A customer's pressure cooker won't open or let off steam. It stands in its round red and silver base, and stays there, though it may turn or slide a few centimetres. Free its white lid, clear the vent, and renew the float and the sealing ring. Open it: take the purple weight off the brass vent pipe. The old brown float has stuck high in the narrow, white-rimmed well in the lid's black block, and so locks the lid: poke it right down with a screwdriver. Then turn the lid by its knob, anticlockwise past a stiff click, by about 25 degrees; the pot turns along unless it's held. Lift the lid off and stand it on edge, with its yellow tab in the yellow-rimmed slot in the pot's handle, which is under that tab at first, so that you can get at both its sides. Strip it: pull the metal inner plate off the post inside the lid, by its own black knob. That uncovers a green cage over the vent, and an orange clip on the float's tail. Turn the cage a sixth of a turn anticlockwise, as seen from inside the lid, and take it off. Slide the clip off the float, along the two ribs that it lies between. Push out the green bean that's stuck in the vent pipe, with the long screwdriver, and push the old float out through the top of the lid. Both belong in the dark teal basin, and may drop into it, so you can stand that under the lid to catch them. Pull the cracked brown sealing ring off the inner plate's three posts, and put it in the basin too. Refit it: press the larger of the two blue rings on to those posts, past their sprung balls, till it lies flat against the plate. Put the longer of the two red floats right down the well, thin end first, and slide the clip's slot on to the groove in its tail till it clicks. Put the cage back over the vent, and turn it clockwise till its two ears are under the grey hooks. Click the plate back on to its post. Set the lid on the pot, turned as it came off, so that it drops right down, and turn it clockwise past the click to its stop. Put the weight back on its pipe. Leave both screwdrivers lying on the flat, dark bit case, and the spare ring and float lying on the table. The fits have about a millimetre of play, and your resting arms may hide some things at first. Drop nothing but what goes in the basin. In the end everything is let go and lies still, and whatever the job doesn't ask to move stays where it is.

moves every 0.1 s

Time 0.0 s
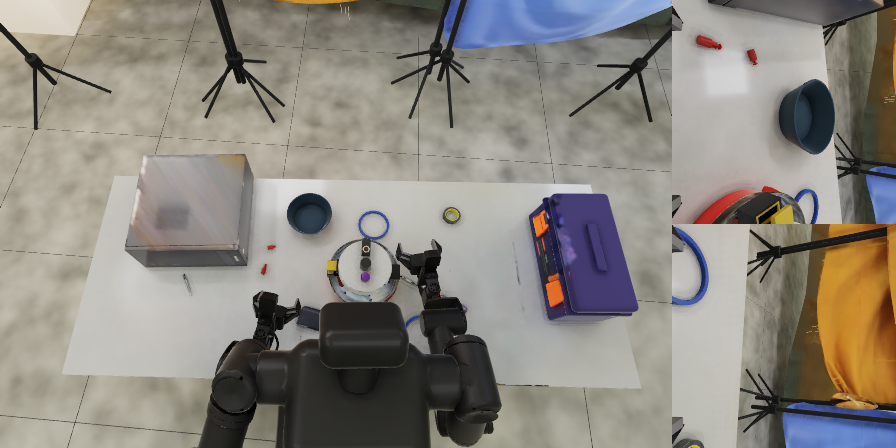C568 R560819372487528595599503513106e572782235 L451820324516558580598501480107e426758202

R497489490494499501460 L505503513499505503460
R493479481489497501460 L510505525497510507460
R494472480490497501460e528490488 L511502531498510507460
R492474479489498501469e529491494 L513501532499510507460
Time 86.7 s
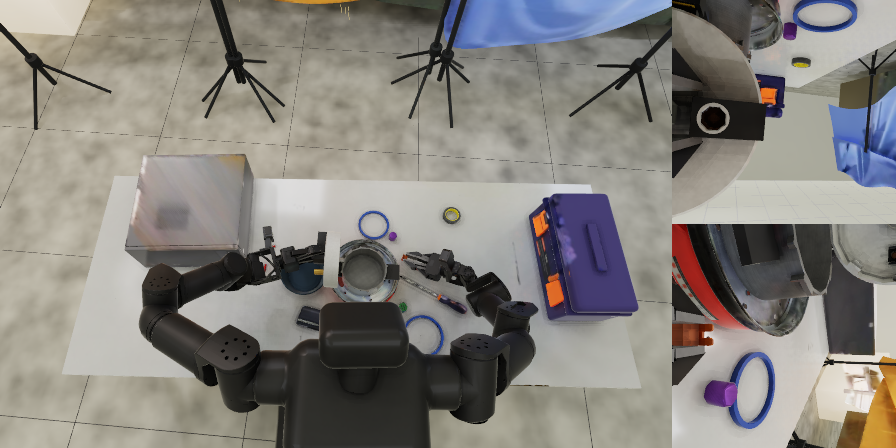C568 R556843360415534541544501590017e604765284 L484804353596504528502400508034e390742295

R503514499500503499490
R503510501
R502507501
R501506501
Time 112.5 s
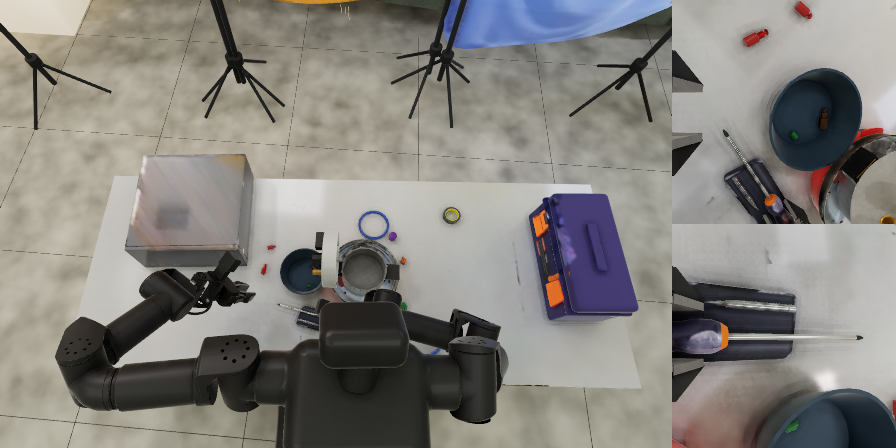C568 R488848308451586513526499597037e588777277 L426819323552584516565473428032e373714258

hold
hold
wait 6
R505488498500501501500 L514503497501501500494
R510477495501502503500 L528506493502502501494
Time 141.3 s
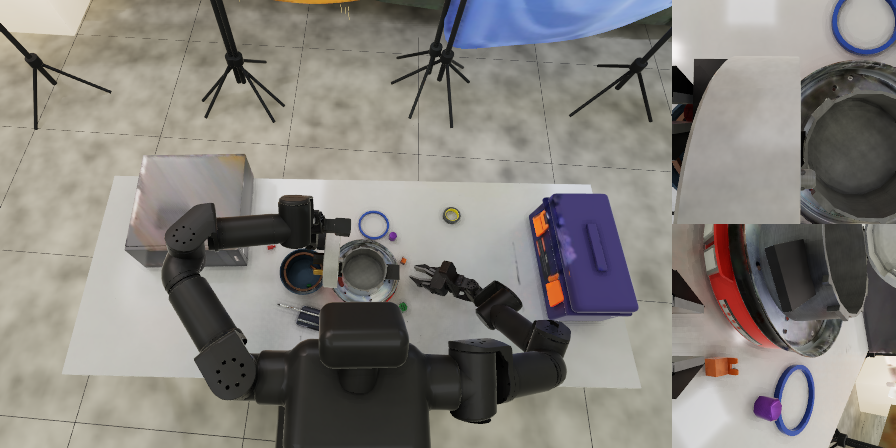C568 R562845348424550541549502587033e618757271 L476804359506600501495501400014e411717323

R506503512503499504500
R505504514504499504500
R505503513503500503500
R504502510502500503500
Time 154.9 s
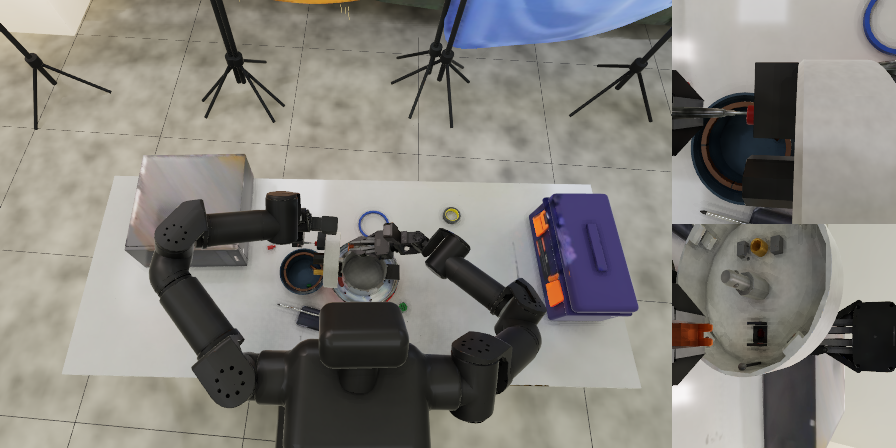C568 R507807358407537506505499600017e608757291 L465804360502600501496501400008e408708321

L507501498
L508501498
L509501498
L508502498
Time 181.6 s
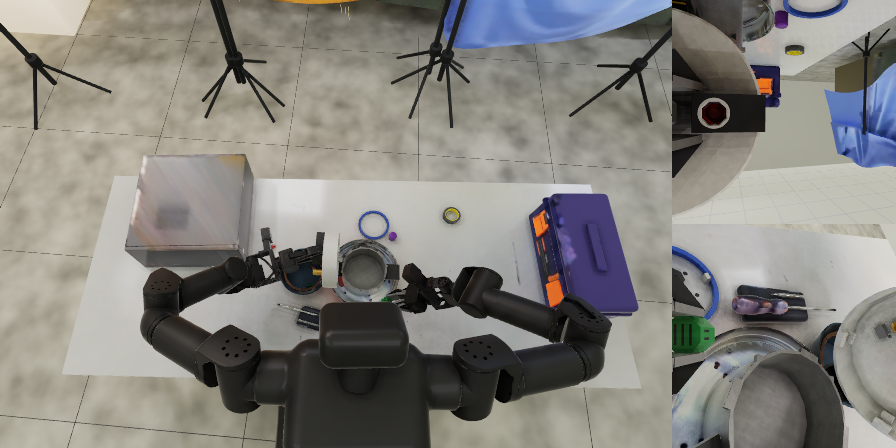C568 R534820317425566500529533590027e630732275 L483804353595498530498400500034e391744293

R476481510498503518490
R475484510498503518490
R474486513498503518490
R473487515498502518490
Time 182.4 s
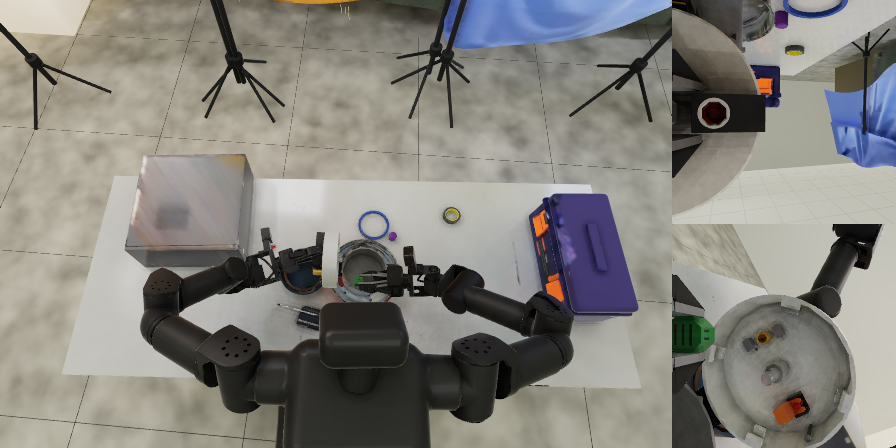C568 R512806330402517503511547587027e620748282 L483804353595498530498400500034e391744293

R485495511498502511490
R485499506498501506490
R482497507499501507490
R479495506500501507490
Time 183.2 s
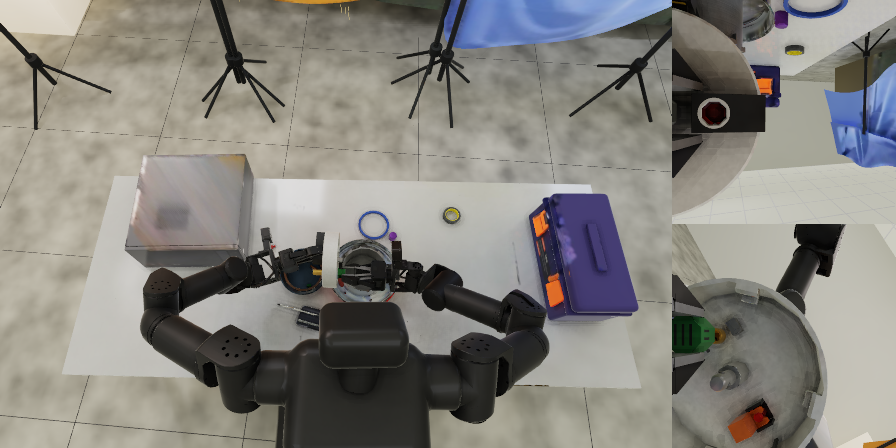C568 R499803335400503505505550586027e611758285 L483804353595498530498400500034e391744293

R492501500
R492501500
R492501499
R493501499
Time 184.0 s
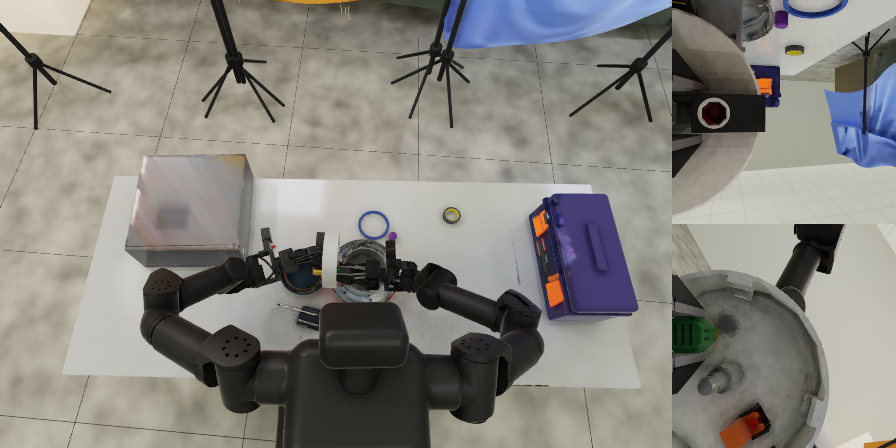C568 R495803335400503505506550586027e609760286 L483804353595498530498400500034e391744293

hold
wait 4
R497500500501500501490
R494500500
R495501500
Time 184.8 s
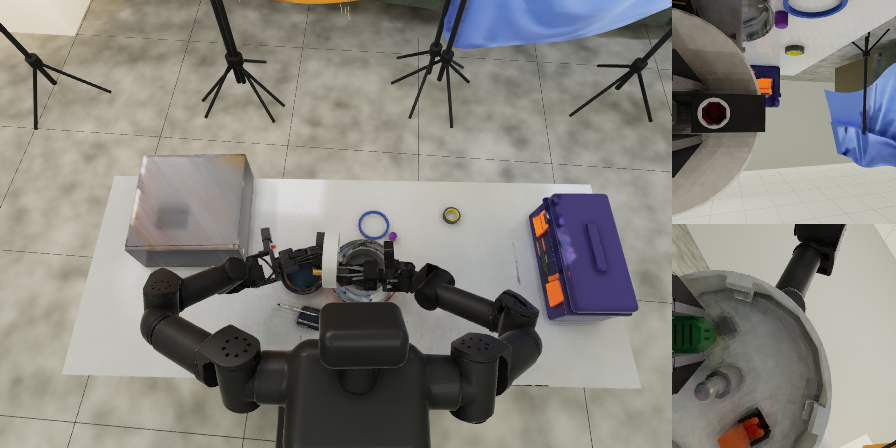C568 R493803335400502504505550587027e607761286 L483804353595498530498400500034e391744293

R496501500
R495501500
R493501500
R493501500
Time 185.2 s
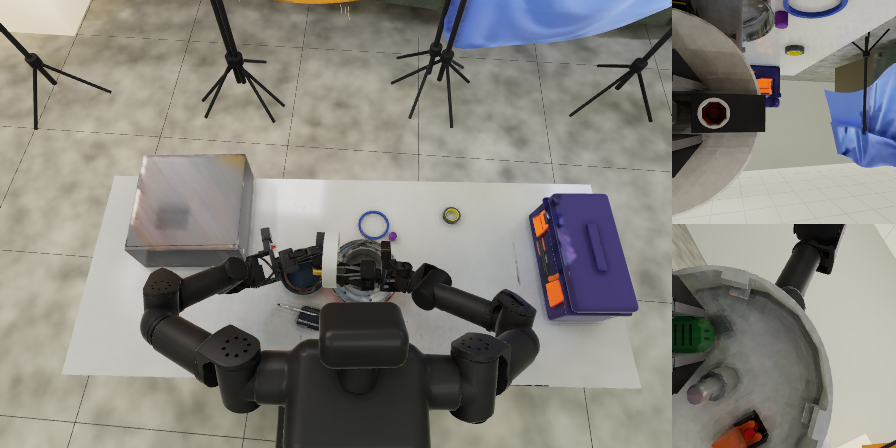C568 R491803335400502505505550587027e606762286 L483804353595498530498400500034e391744293

R493501500
R494500500
R497500500
hold
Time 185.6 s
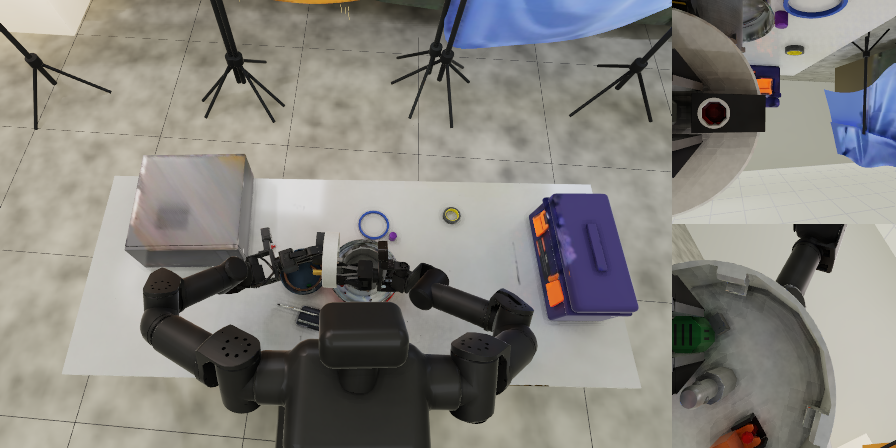C568 R489804335400502505505550587027e605762287 L483804353595498530498400500034e391744293

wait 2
R500500500493501500490
R500500500485501500490
R500500499482500500490
R500499499482500500490
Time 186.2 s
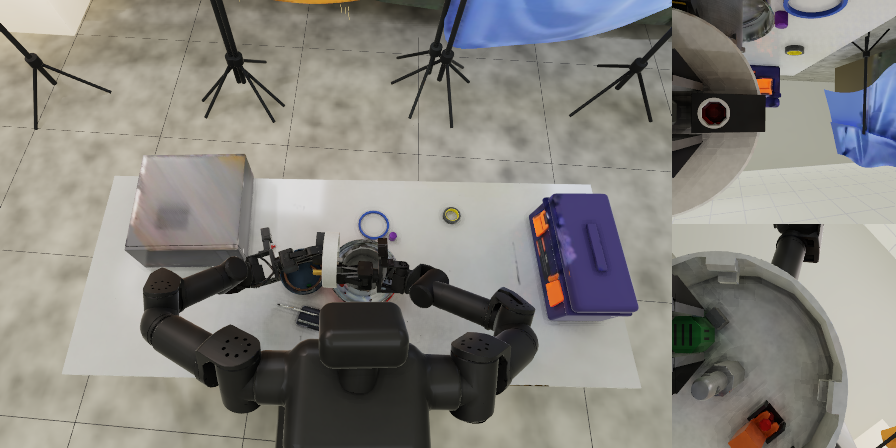C568 R489804335400502506506564576027e606762288 L483804353595498530498400500034e391744293

R500499499482500500490
R500499499482500501490
R500500499483500501490
R500500499483500500490
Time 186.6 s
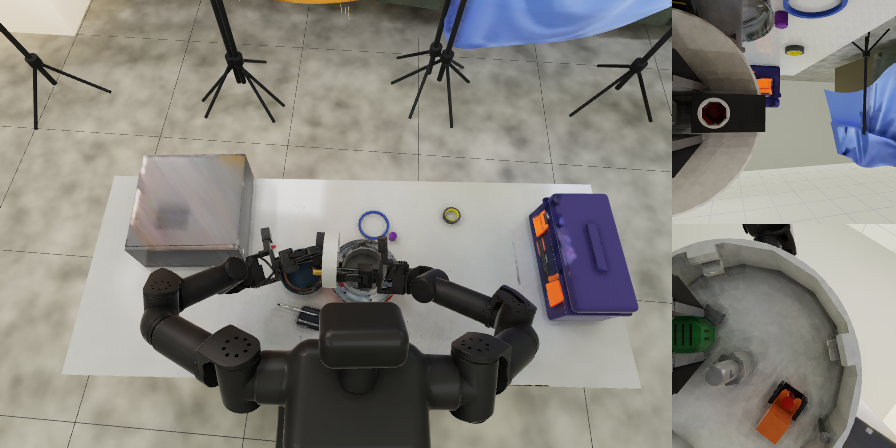C568 R489804335400502506504584553027e606761289 L483804353595498530498400500034e391744293

R500500500482500500490
R500500500482500500490
R500500500482500500490e498503498
R500500500483500500490e498503498
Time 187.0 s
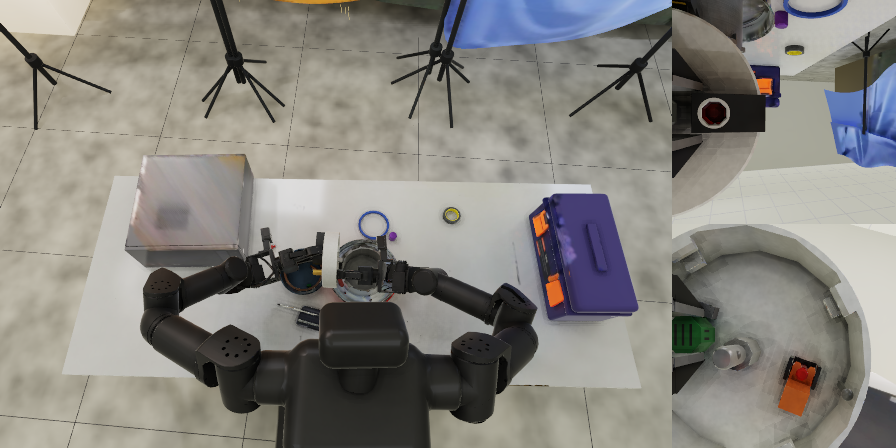C568 R489804335400502505504596529027e606761289 L483804353595498530498400500034e391744293

R500499500482501501490
R500500500482501501490
R500500500482501500490
R500500500482500500490
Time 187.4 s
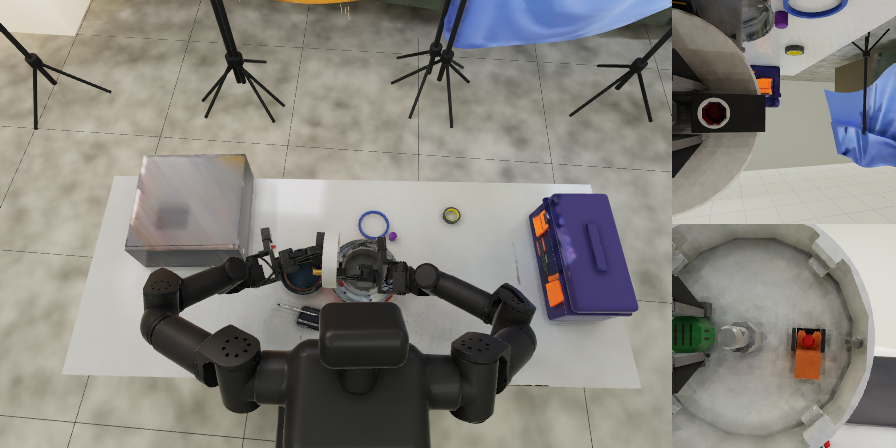C568 R489804335400502506502600502027e605761290 L483804353595498530498400500034e391744293

R500500500491500500490
hold
hold
hold
R500500500500500500514
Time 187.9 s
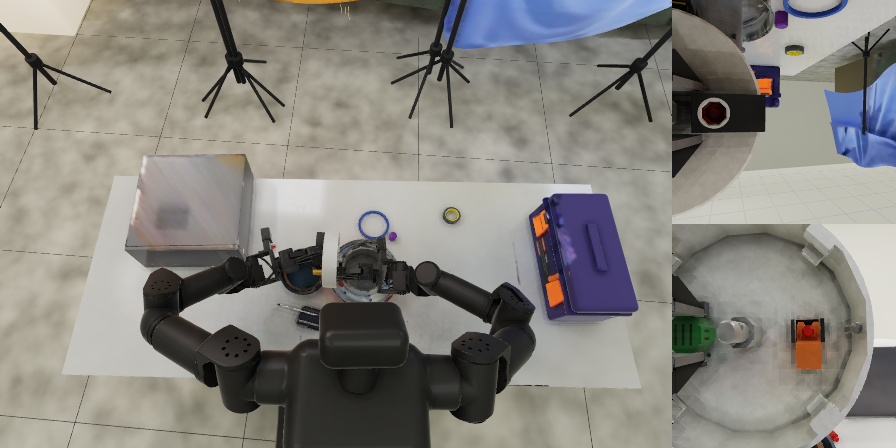C568 R489803335400502506502600497028e604761290 L483804353595498530498400500034e391744293

R500500500500500500511
R500500500500500500509
hold
hold
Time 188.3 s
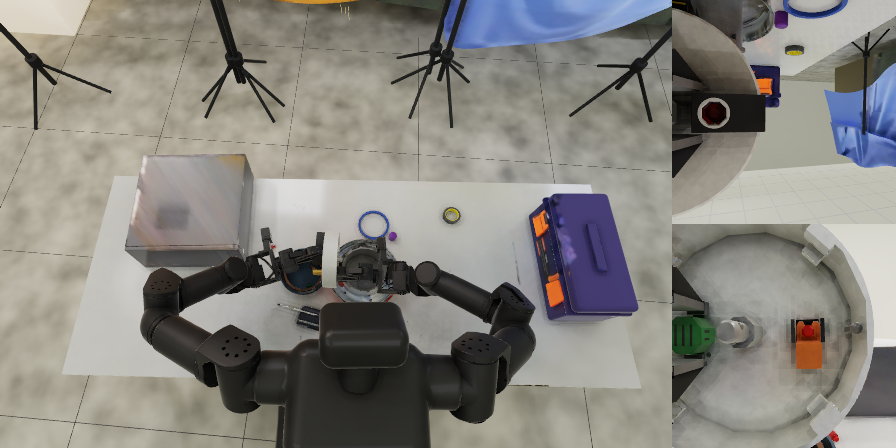C568 R489804335400502506502600497037e605761290 L483804353595498530498400500034e391744293

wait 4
R515500499
R530501498500500499500
R538503498
R530506490500499492500
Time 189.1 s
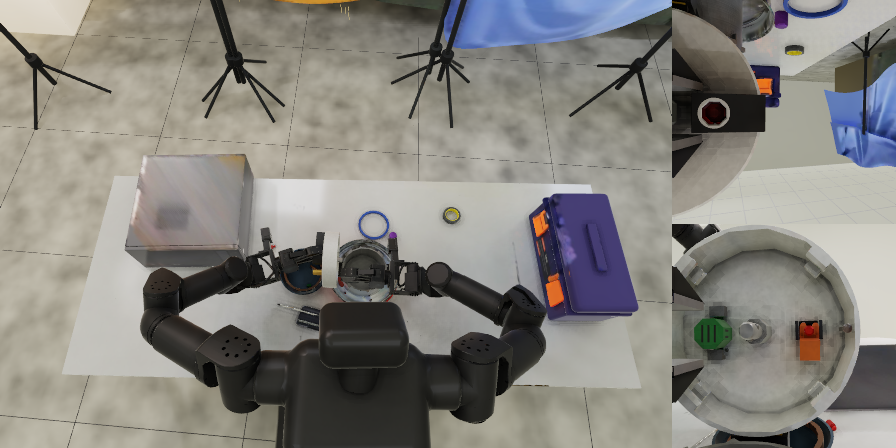C568 R500804333400505505505600497037e611757287 L483804353595498530498400500034e391744293

R522512481500499485500
R516513475501498483512
R513514473501498482512
R512515473500498482508
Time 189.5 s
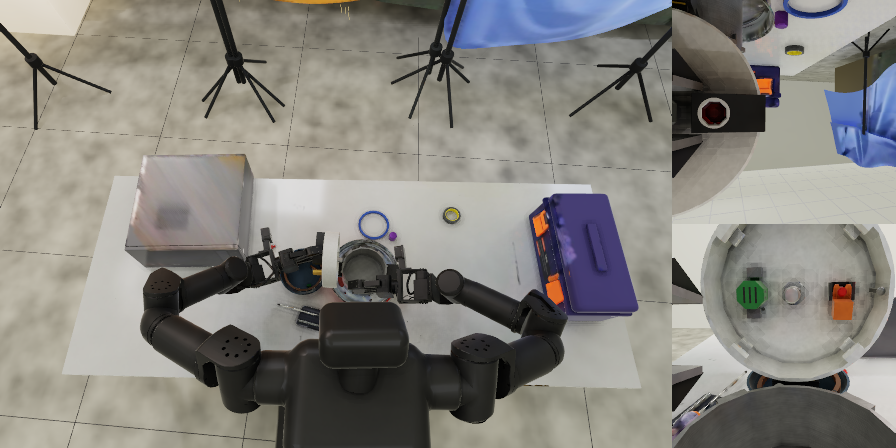C568 R506811324405531503531595499048e618751282 L483804353595498530498400500034e391744293

R512515473500499482500
R511514474501499482500e511493486
R510513474500498482500
R510512479500498482500
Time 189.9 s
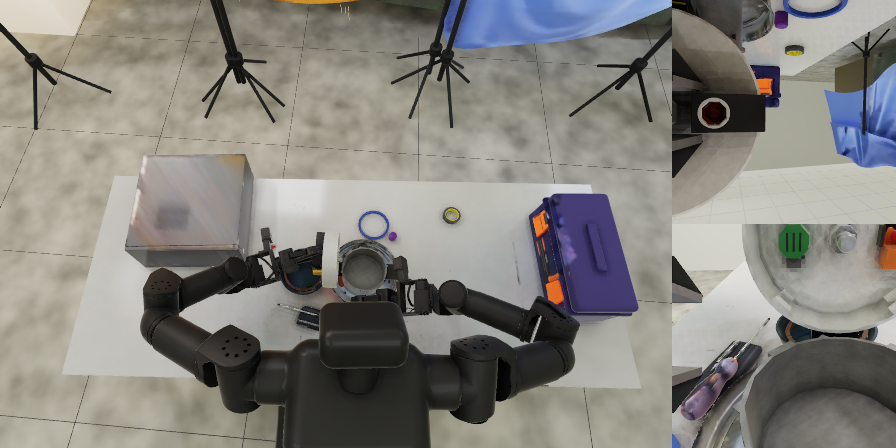C568 R510818314417556501556583499049e622748277 L483804353595498530498400500034e391744293

R510511481501498482500
R509512481501498482500
R509512481501498482500
R509513481501499482500
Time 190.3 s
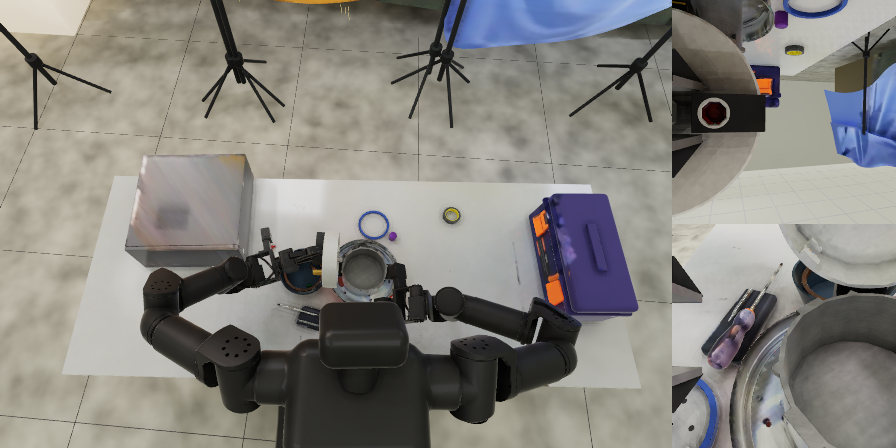C568 R515823308437578501578563502049e623748277 L483804353595498530498400500034e391744293

R507513481500498483500
R506514480500498483500
R506514482501498482500
R506515480500498482500
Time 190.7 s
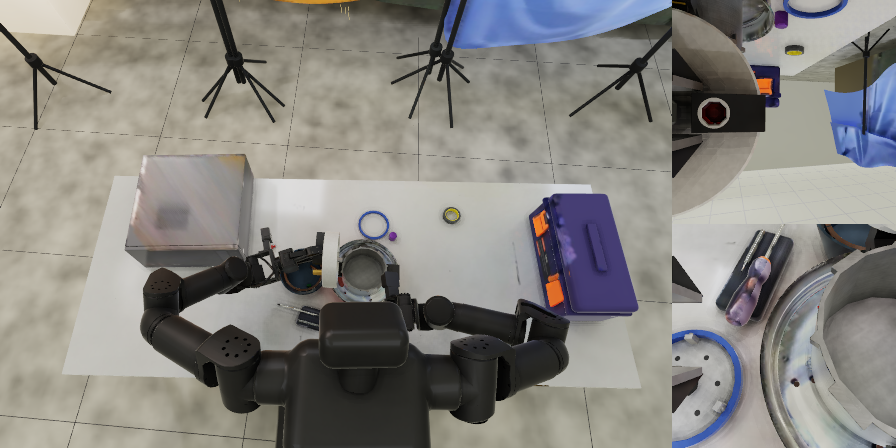C568 R519830301461592501592539504049e619753278 L483804353595498530498400500034e391744293

R506516480500498483500
R506515481500498484500
R505513483499498487500e485518497
R504511487499499489500e487515497
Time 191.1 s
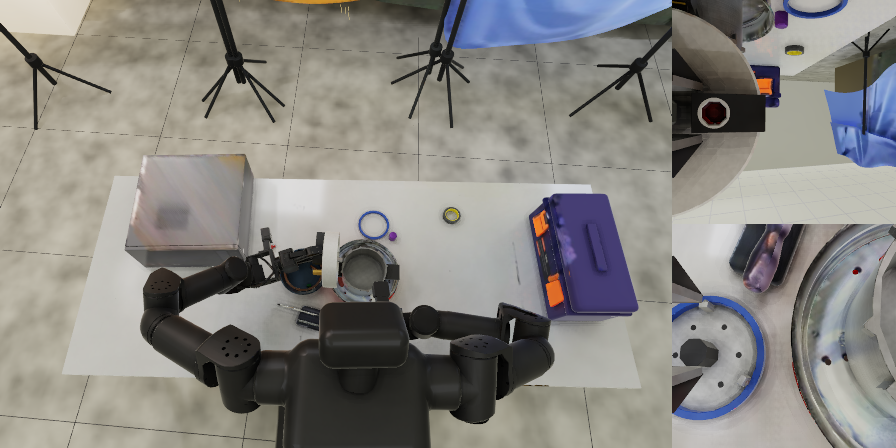C568 R522835294483598500598517506049e613759278 L483804353595498530498400500034e391744293

R503507493500500494500
R501506494500500496500
R504507493500500494500
R503506492500499494500
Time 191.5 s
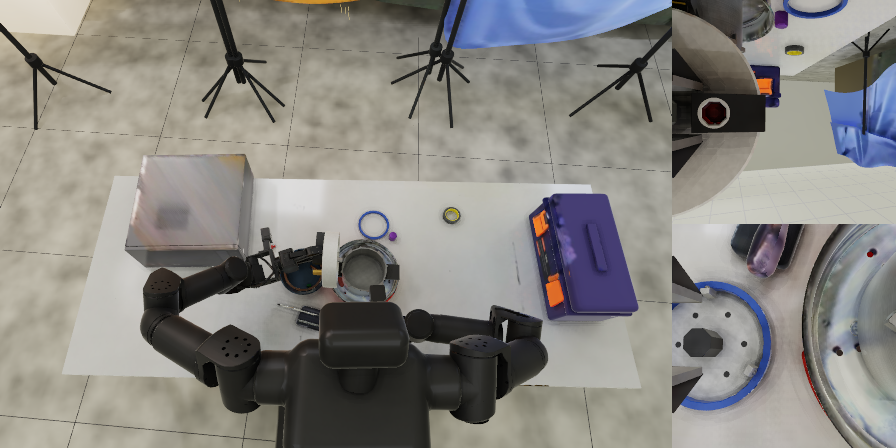C568 R523838292491600500599509506049e610762278 L483804353595498530498400500034e391744293

R503506493500499494500
R503506494500499494500
R502506493499499495500e493502508
R502505494499500496500e495500509
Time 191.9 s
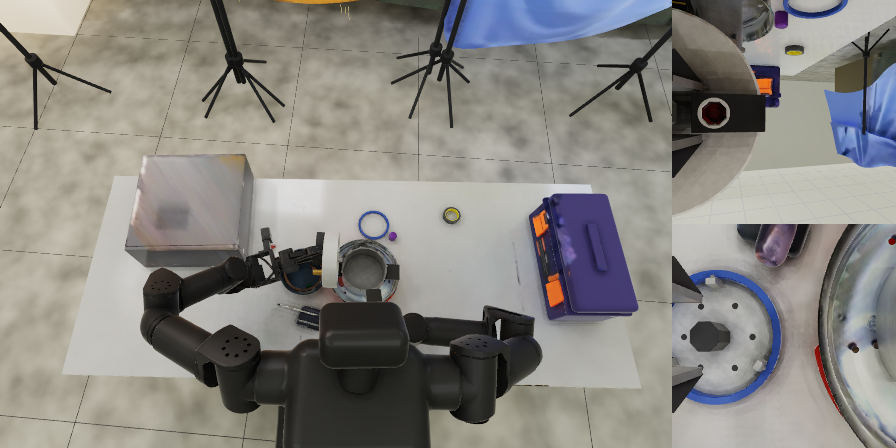C568 R524840290499600500600501507049e608764279 L483804353595498530498400500034e391744293

R502503498
hold
hold
hold
R501510500500500500494
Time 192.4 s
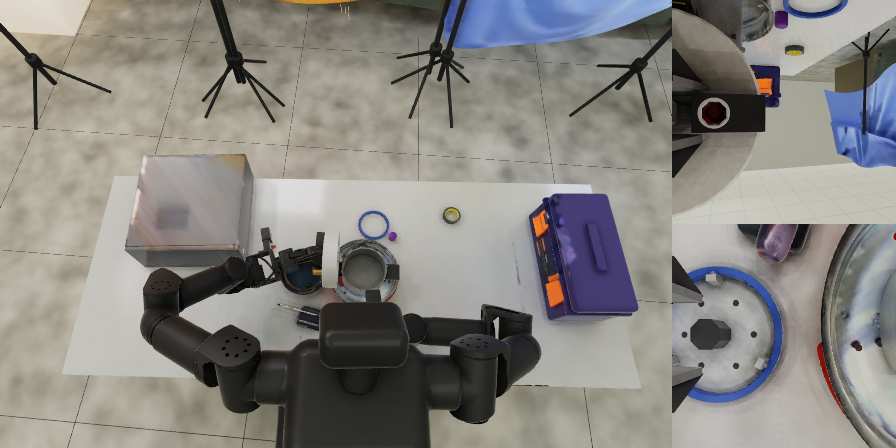C568 R524841290500600500600500507048e607764280 L483804353595498530498400500034e391744293

R500517501500500500494
R501517500
R500514498
R501509498
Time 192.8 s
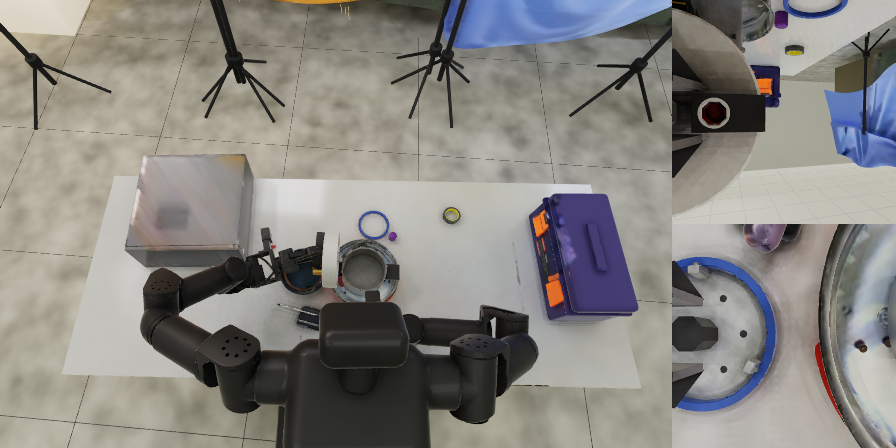C568 R524847291500600500600500507044e606765281 L483804353595498530498400500034e391744293

R501508498
R500508499e498499506
R500508498e497499507
R500507500
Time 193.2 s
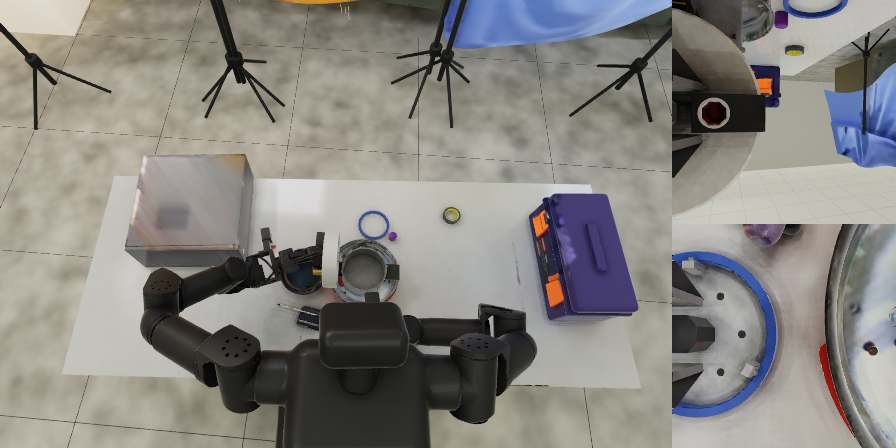C568 R524850290500600500600500507044e605765282 L483804353595498530498400500034e391744293

R501507500
R501506500
R500503500500500500460
R500501499500500500460
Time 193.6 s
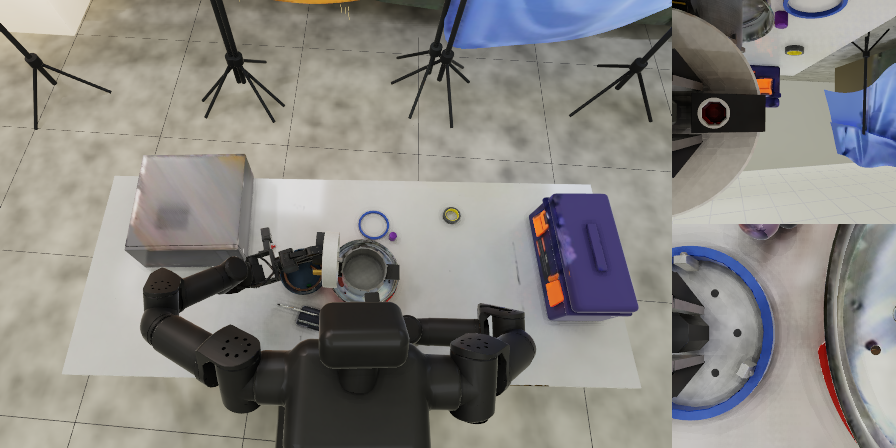C568 R524851290500600500600500507029e605766282 L483804353595498530498400500034e391744293

R500501499500500500469
R500501499500500500473
R500500499500500500473
R500500499500500500473
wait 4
R504482500501499502490
R508463502501498504490
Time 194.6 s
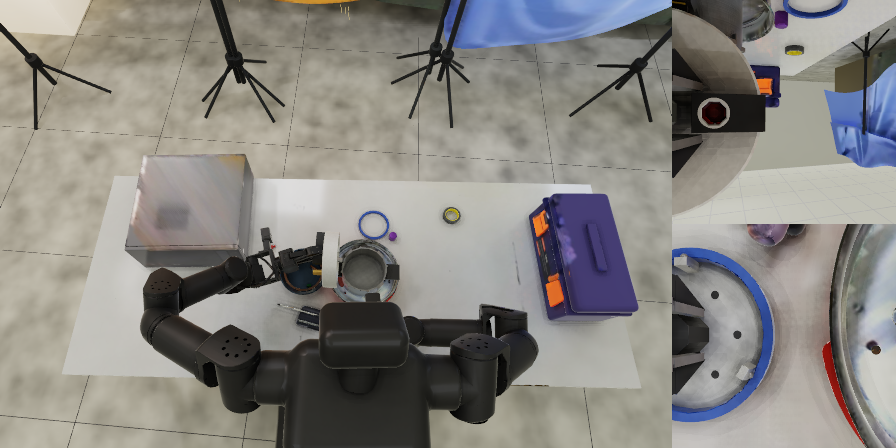C568 R525847289498600500600502508028e607764281 L483804353595498530498400500034e391744293

R506465505504496510490
R500476509507495515490
R501482505507494516490
R501482505507494517490
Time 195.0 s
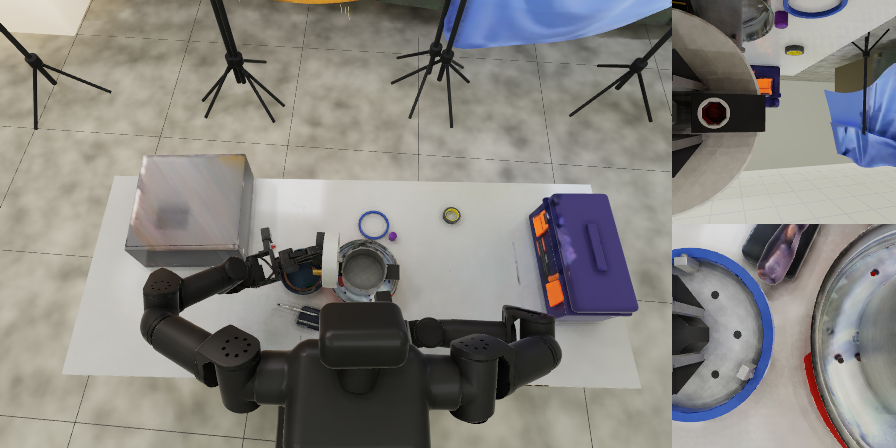C568 R525837292476597509596523517028e618754278 L483804353595498530498400500034e391744293

R501481507506494516490
R501480510506494516490
R498477515507494516490
R499476519508495516490
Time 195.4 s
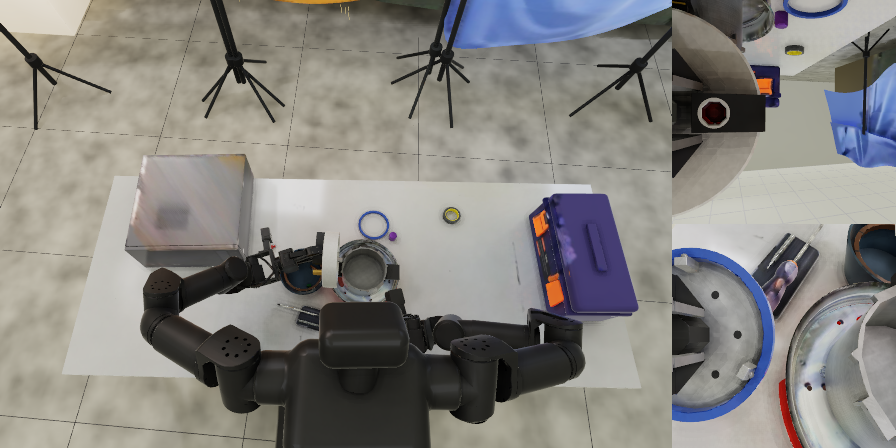C568 R523829295452586514585543529028e626744273 L483804353595498530498400500034e391744293

R496473523508495517490
R497472526508496516490
R495469531508496516490
R495468533508496517490
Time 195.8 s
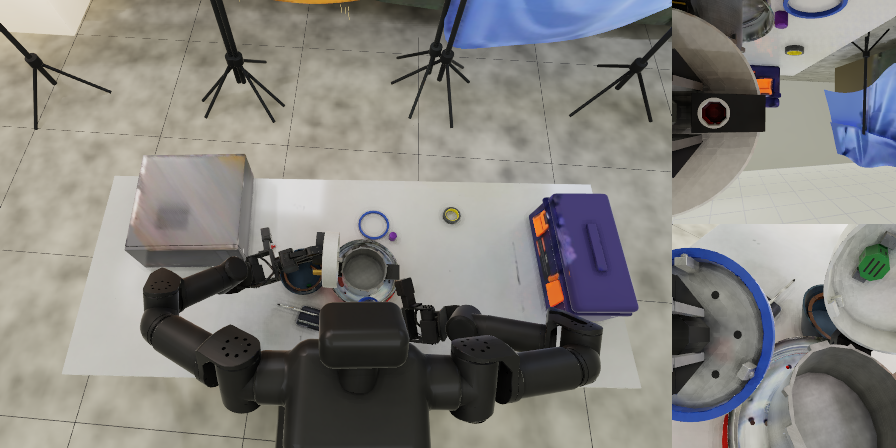C568 R520816305430569518569560540028e630736271 L483804353595498530498400500034e391744293

R495469536509496517490
R496470535509497516490
R494475535508496516490
R494480535507495515490
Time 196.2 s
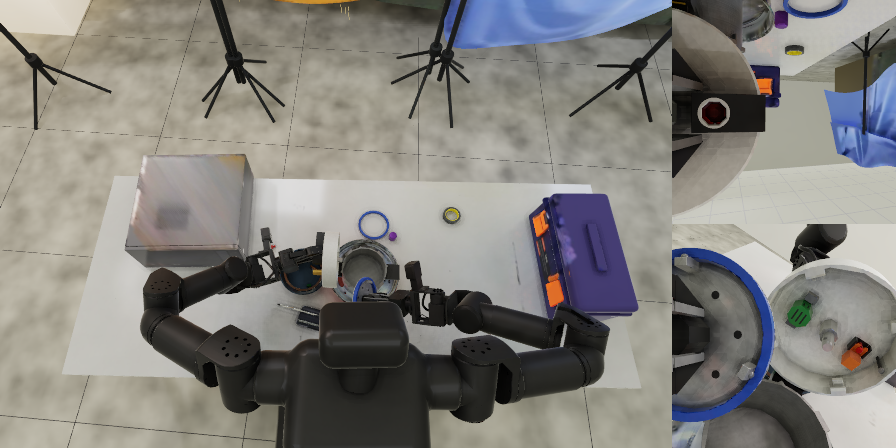C568 R518805317414547519550570551028e630734272 L483804353595498530498400500034e391744293

R497488525505498509490
R495491526505497510490
R491491530506494515490
R490496539508494516490e482528515
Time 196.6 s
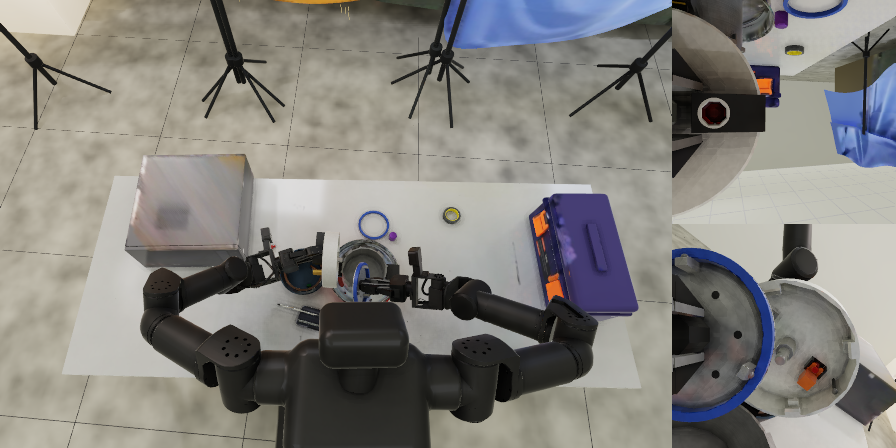C568 R515801328405528516532573561028e627739277 L483804353595498530498400500034e391744293

R491501539507494515490e478532517
R494503525503497509490
R495503522503497507490
R494501522504495510490
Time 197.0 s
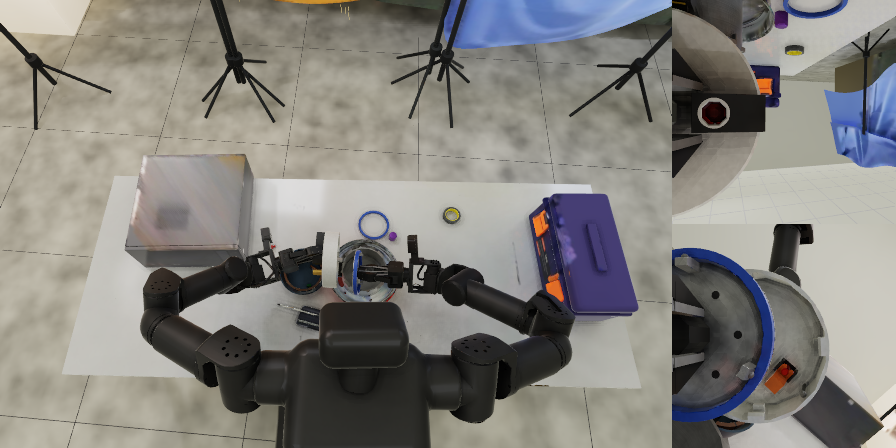C568 R512803337401513509515573567028e620749282 L483804353595498530498400500034e391744293

R494501525504497509490
R496500519503498506490
R493499512502499504490
R491498509
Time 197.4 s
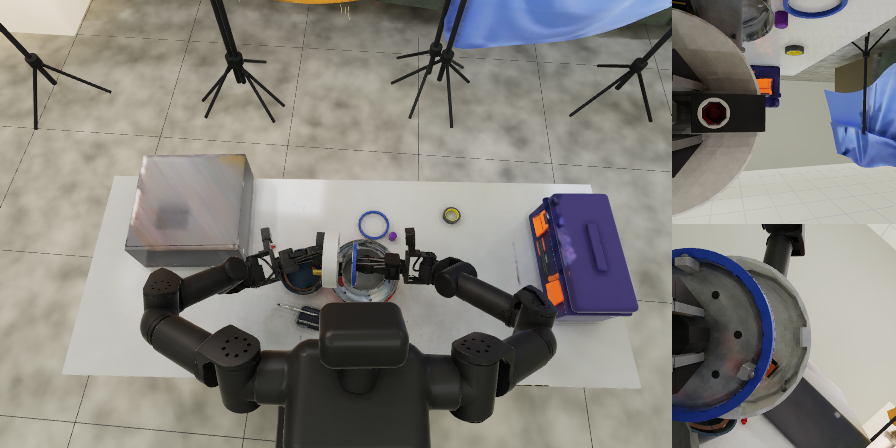C568 R510804343400505506508572569028e614754287 L483804353595498530498400500034e391744293

R491497506501500502490
R493497506
R493498506502500501490
R493497506
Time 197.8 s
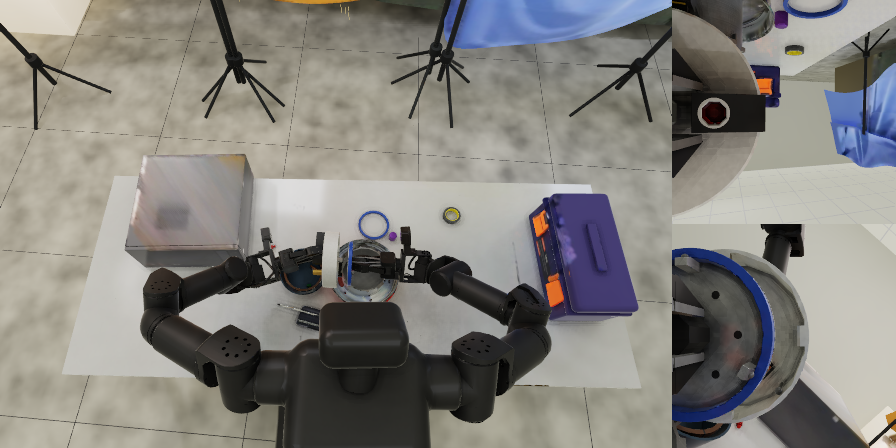C568 R507804344400503506506571570028e612755288 L483804353595498530498400500034e391744293

R493497506501499502490
R495497505
R498498504
R500498503
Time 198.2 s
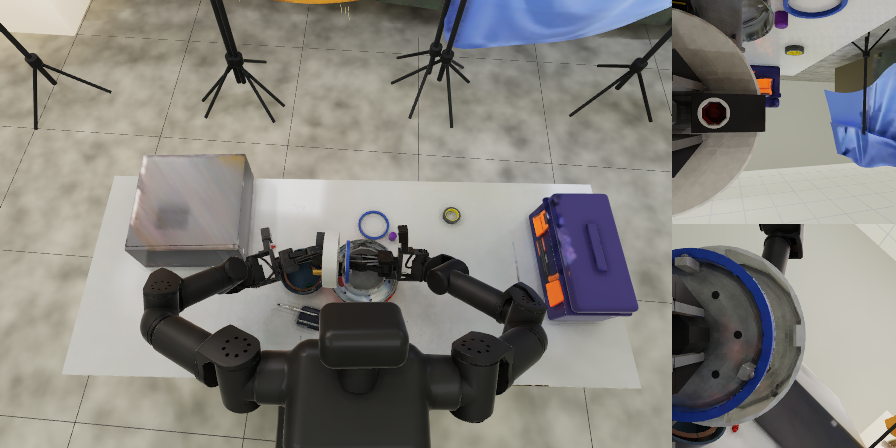C568 R505804345400502505505571571028e610756289 L483804353595498530498400500034e391744293

R500498503
R500497503
R500497502
R500498502
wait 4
R497498502501501499490
R495497503
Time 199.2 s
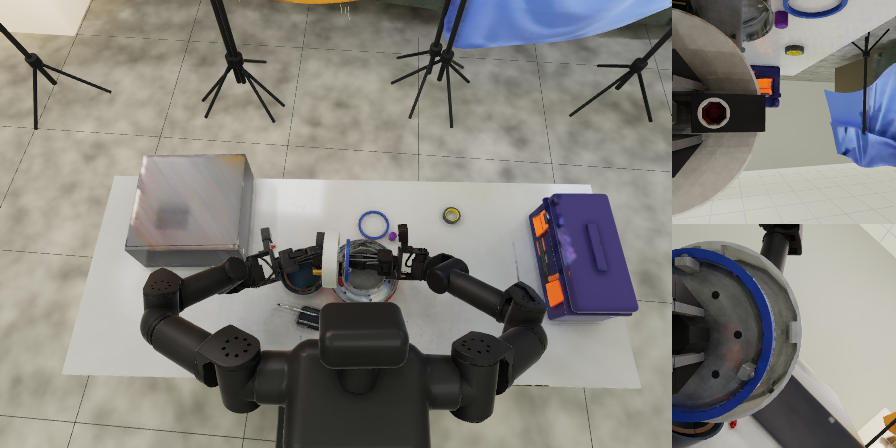C568 R505804346400503506506570571028e610756289 L483804353595498530498400500034e391744293

R493497501
R492499500
R492499500
R493500500
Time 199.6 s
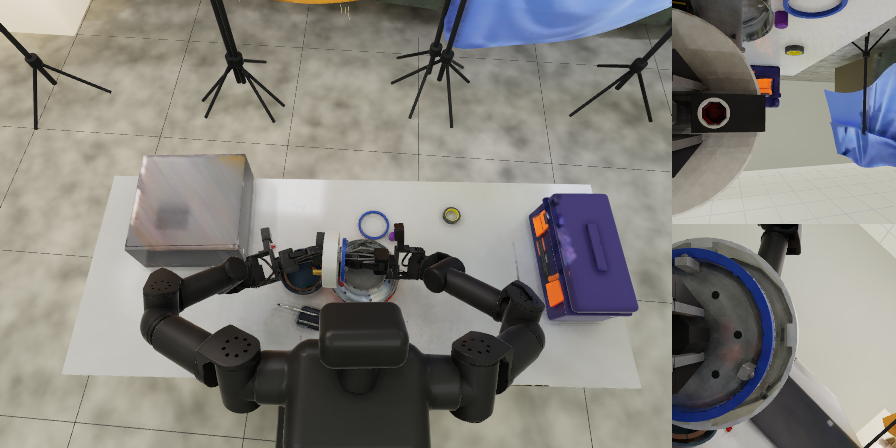C568 R502803346400503506506570571028e609757290 L483804353595498530498400500034e391744293

R493500500
R492500500
R492500500
R492500500
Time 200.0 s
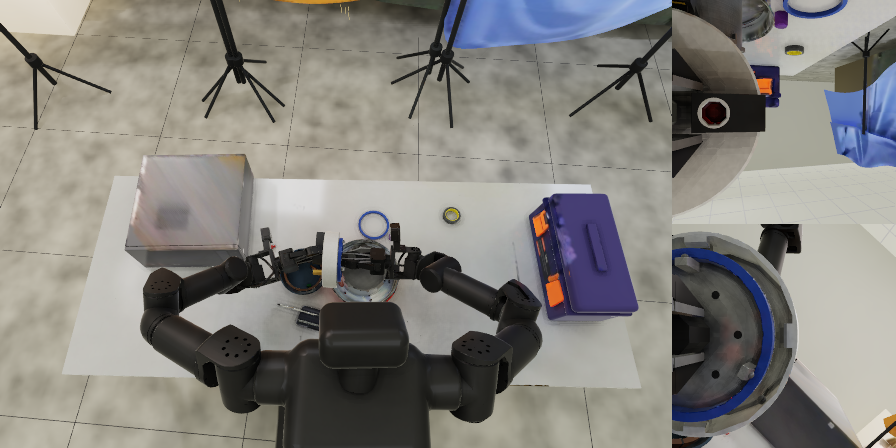C568 R499803346400503506506570571028e607758291 L483804353595498530498400500034e391744293

R492500500
R492500500
R493500500
R497500500
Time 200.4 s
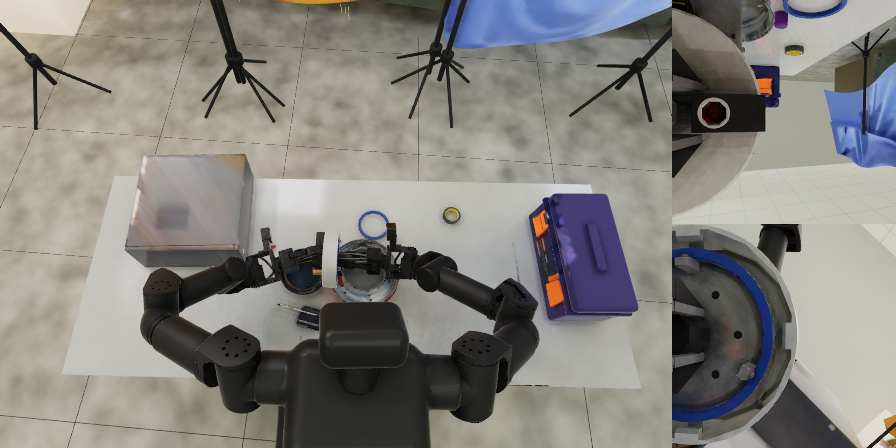C568 R496803347400503506506570571028e606759292 L483804353595498530498400500034e391744293

hold
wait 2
R499500500500500500517
R499500500500500500517
R499500499500500500514
